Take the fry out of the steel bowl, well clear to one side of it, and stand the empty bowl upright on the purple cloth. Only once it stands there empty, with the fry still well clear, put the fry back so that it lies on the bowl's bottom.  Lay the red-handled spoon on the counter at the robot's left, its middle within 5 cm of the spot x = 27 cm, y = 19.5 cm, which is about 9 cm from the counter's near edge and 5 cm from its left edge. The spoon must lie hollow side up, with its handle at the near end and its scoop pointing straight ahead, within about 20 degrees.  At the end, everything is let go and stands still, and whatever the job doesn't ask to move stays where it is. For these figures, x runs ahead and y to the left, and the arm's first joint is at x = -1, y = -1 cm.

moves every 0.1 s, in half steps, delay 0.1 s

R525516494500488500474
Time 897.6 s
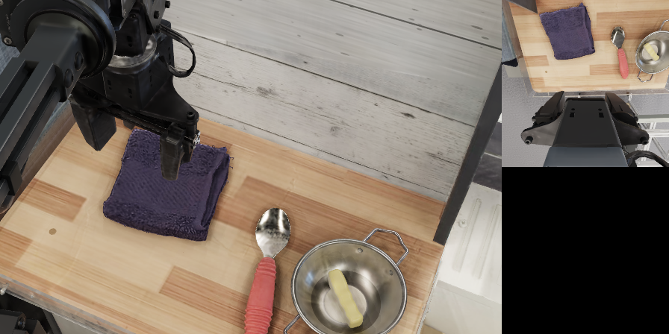C554 R478607331497600497411498546056

R551528490504474500474
R545522491504484498485
R551522490504488498500
R559528490504476498500
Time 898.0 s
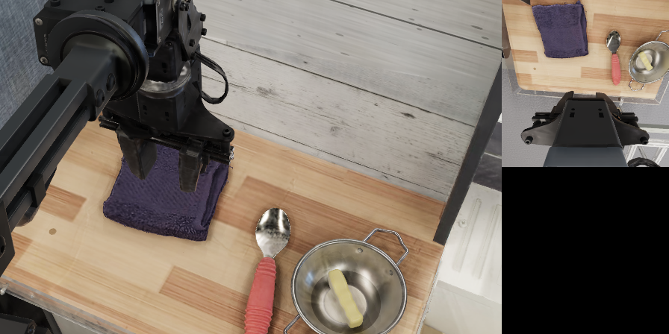C554 R484611329497600497405498532031

R549524490502484500500
R551526488504484500500
R561532488506476498500
R549524490504486498500
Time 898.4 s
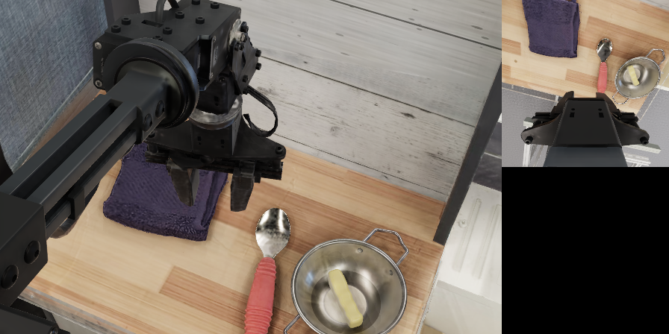C554 R494617327497600498401498513031

R551526488502486500500
R561532488504474498500
R551528488504484498500
R551528486502484500500
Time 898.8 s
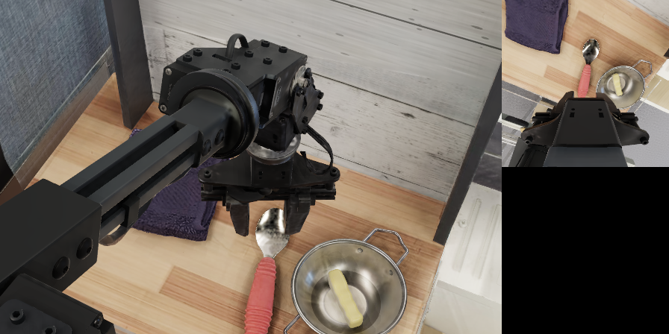C554 R504623325498600498400498497031

R557530488504476498500
R553526490504486498500
R541524489504490500500
R537522493504486500500
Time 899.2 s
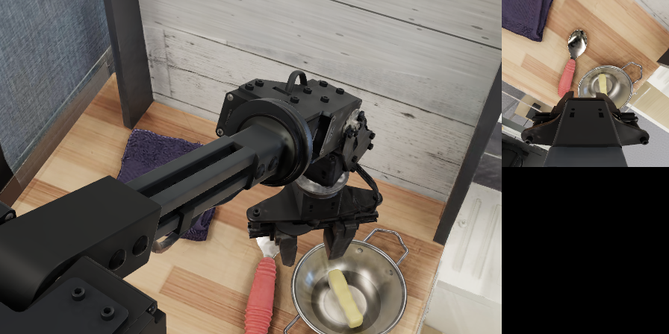C554 R512629322498600498402497482031

R534520495504490498500
R529518494504492498500
R522508500504494498500
R516508499
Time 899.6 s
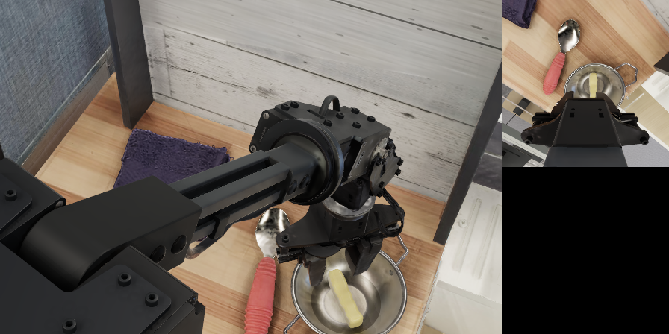C554 R517634321498600498404497473031

R512510503504500498500
R512510503506498498500
R510510503
R510510501504500498500
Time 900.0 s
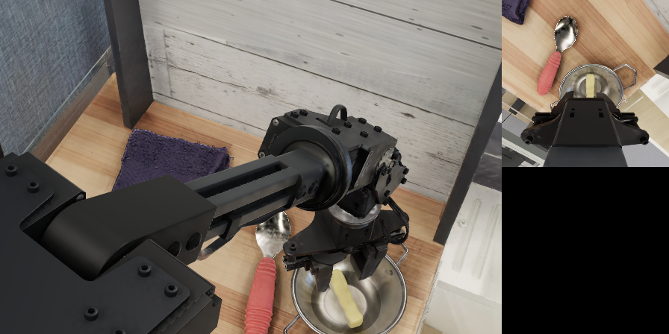C554 R519636321498600498405498470031

R508510499
R506506500
R506500500
R506498500
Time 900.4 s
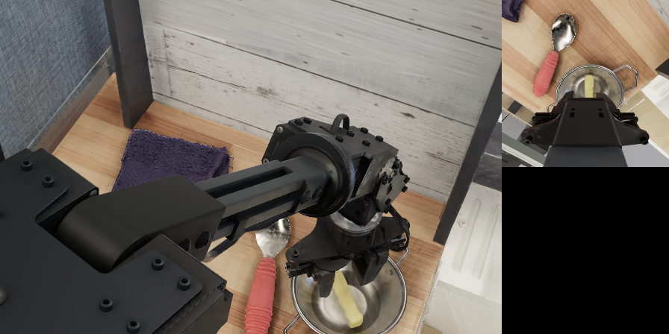C554 R519638321498600498405498469031

R506496502
R506496500
R506496500
R506496500
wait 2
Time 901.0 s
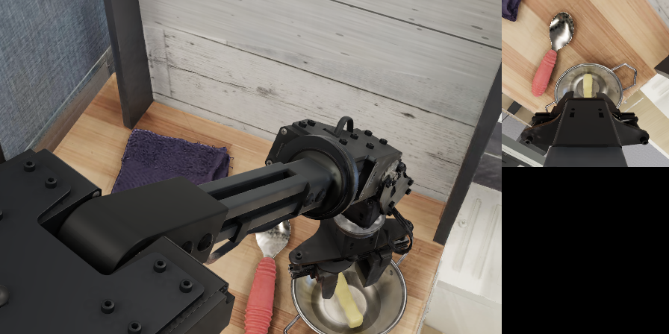C554 R520638320498600499405498470031

hold
R502514500500498500500
R504526500500496500500
R502532498
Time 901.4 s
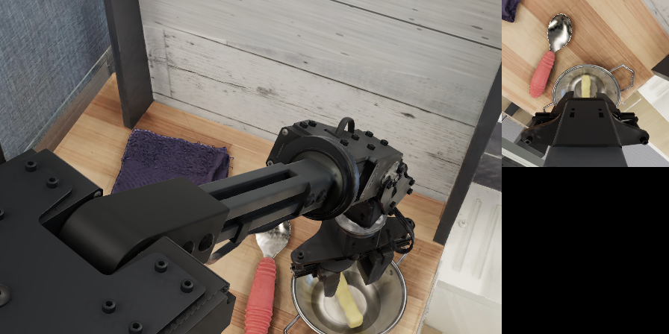C554 R520639321499600500405499469031

R500530496498498502500
R500522496
R500518498
R500518498
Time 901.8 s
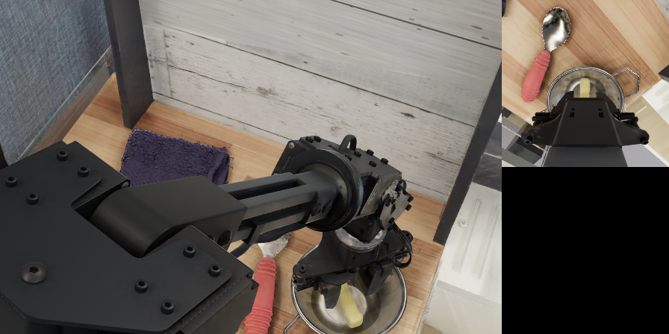C554 R521644321499600500405499467031

R498518498
R498518498
R498516500
R498510498500500502469
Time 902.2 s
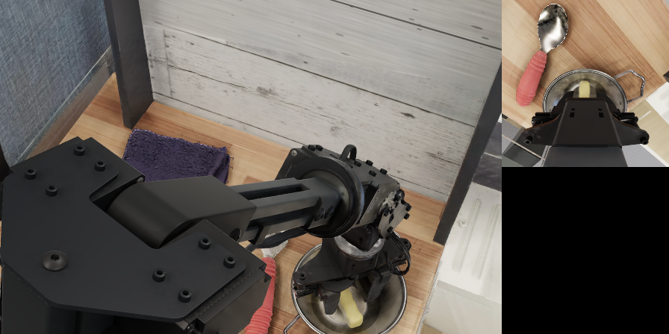C554 R521647321499600500405499467031

R498504500500500502469
R498502498498500502483
R498502498498500500488
R498502498498500502488
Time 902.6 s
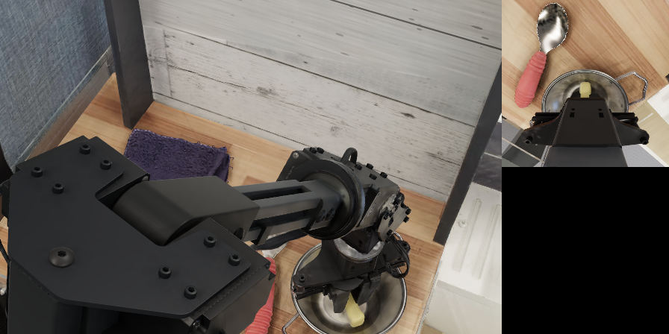C554 R521647321499600501406499467013

R500502500500500500488
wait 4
R498468500
R498434500
R486430501500510500490
R475434506504520496490
R457458507502524496490
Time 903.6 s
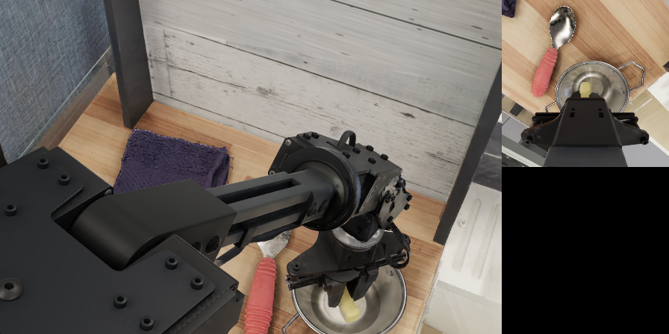C554 R518640319496600499404496474013

R439480508502522496490
R428502503500522498490
R428510503500524498490
R442508504502516498490
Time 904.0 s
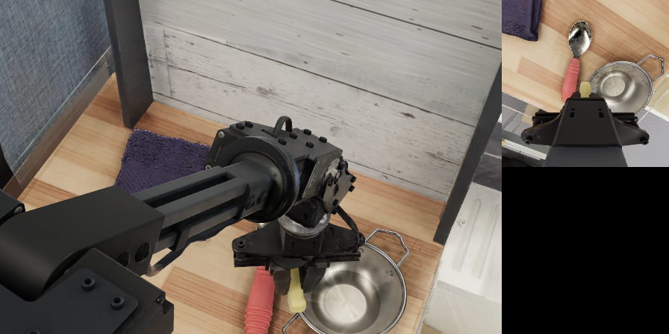C554 R507638320497600499400497496013

R444512504502516498490
R442514504502522496490
R444512504502516496490
R466504503
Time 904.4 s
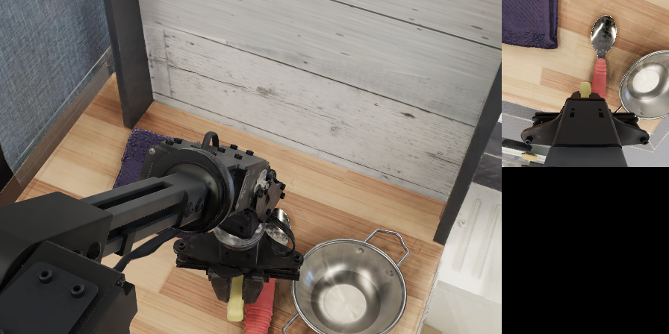C554 R495641320497600499401498513013

R478508502502504498490
R478512504502510498490
R476514502500508498490
R480512503502504498490
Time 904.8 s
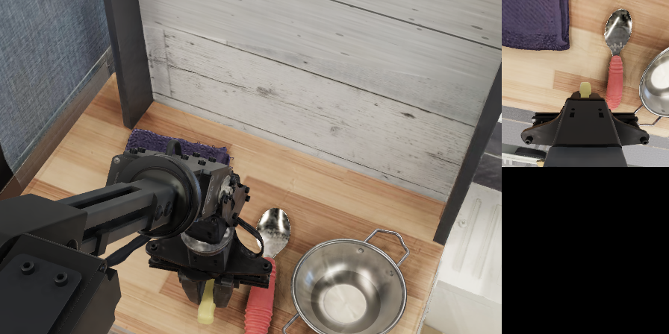C554 R490643320498600501402498521013

R486510501500502498490
R492512501
R498514504500500498490
R498514500
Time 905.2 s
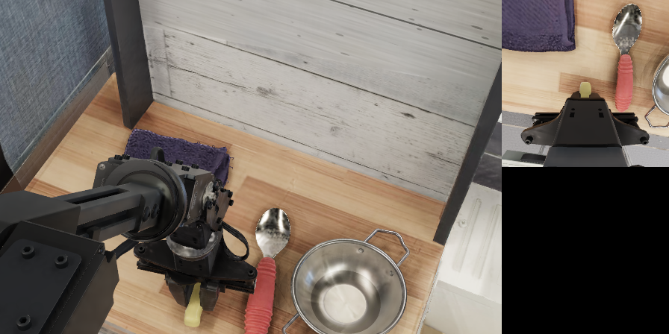C554 R488646321499600501403499524013

R498514500
R498512500
R498506502500498500518
R498500502500498500518
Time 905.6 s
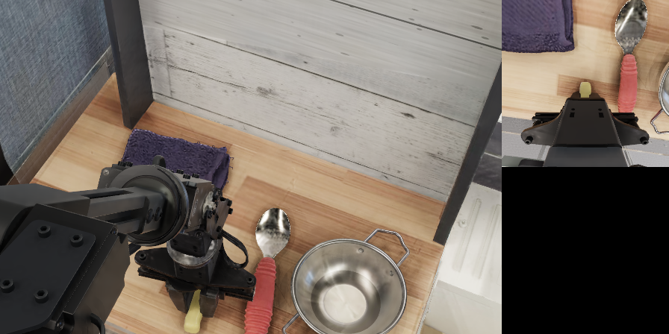C554 R487648320499600501403499525014

R500500502500500500514
hold
hold
hold
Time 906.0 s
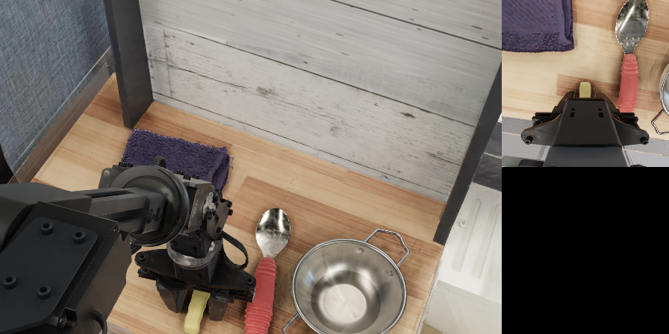C554 R487648320499600500403499524030

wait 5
R502472500
R506446498502500502500
R526444500505500508500
R546452503509502513500
R565468495507510515500
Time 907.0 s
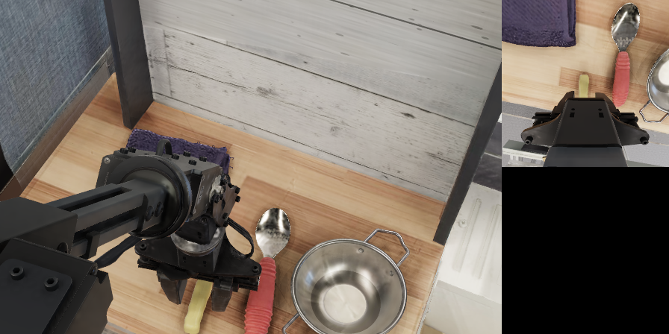C554 R489642319495600500402495521030

R575476493507510517500
R563482495505510514500
R563488493503510512500
R569490493505506516500
